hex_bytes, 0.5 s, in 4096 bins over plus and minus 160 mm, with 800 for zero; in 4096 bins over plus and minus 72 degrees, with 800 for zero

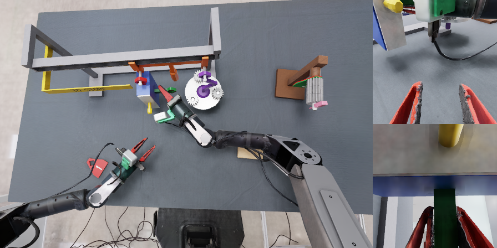R -123 586 212, -66 -1 75, 2 -100 1, 18. L -186 643 19, 63 24 74, 75 2 -66, 36. Camera 717, -7 99 15, 100 7 0

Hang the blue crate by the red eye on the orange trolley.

8018228057FD80A7F7872800800800800800800379
